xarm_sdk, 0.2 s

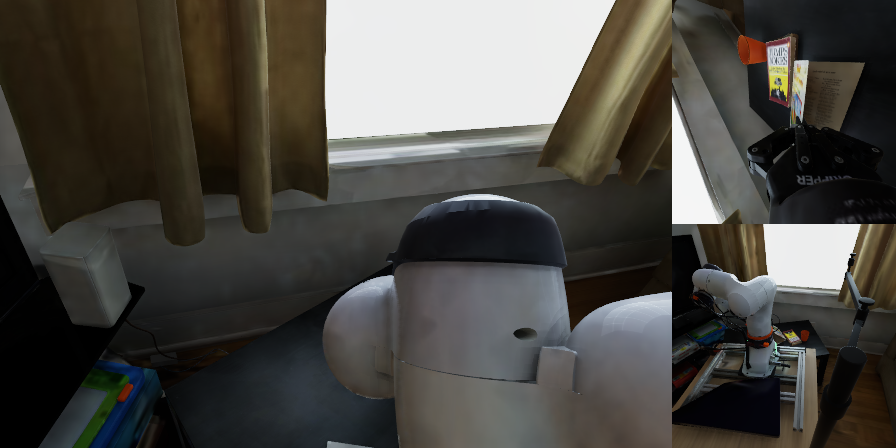R 516 45 122, 47 -55 -69, -36 59 -72, 3. Camera 26 452 863, 73 -32 -60, -36 -93 6
arm.set_servo_cartesian([515.8, 44.6, 121.9, -133.6, 4.9, -144.0])
arm.set_gripper_position(26)

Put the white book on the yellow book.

arm.set_servo_cartesian([506.6, 40.7, 138.7, -133.2, 3.7, -144.5])
arm.set_gripper_position(4)
